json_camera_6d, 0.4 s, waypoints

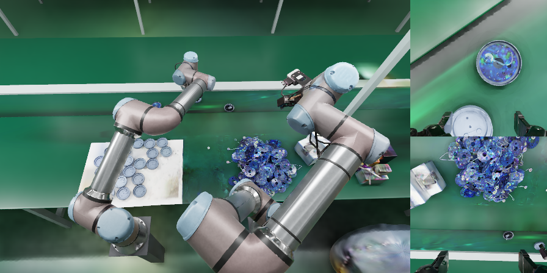R 338 -120 849, 0 8 100, -100 4 0, 88. L -83 -256 1442, -2 56 83, -84 -46 30, 80. Camera 1062, 1 -56 -83
{"right": {"position": [0.338, -0.120, 0.849], "rotation": [0.036, 0.996, -0.081, -0.999, 0.035, -0.004], "gripper": 0.088}, "left": {"position": [-0.083, -0.256, 1.442], "rotation": [-0.549, 0.687, -0.476, -0.836, -0.461, 0.298], "gripper": 0.080}}

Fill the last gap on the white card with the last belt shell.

{"right": {"position": [0.338, -0.120, 0.849], "rotation": [0.036, 0.996, -0.081, -0.999, 0.036, -0.004], "gripper": 0.088}, "left": {"position": [-0.060, -0.253, 1.445], "rotation": [-0.549, 0.686, -0.478, -0.836, -0.460, 0.299], "gripper": 0.080}}
